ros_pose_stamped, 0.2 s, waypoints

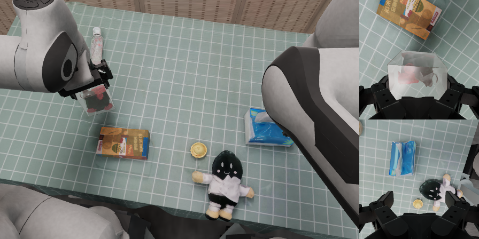R 308 -160 278, -3 1 -100, -98 -19 2, 85. L 358 327 146, 0 0 -100, -54 84 0, 78. Camera 28 23 827, 38 6 -92, 16 -99 0
right_pose: {position: {x: 0.3079, y: -0.1595, z: 0.2776}, orientation: {x: 0.771, y: -0.637, z: -0.013, w: 0.005}}
right_gripper: {position: 0.0849}
left_pose: {position: {x: 0.3577, y: 0.3266, z: 0.1456}, orientation: {x: -0.283, y: 0.959, z: 0.002, w: 0.002}}
left_gripper: {position: 0.0776}

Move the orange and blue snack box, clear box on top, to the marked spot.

right_pose: {position: {x: 0.2998, y: -0.1180, z: 0.2558}, orientation: {x: 0.796, y: -0.605, z: -0.021, w: 0.001}}
left_pose: {position: {x: 0.3665, y: 0.3345, z: 0.1465}, orientation: {x: -0.337, y: 0.941, z: -0.001, w: -0.002}}
left_gripper: {position: 0.0375}
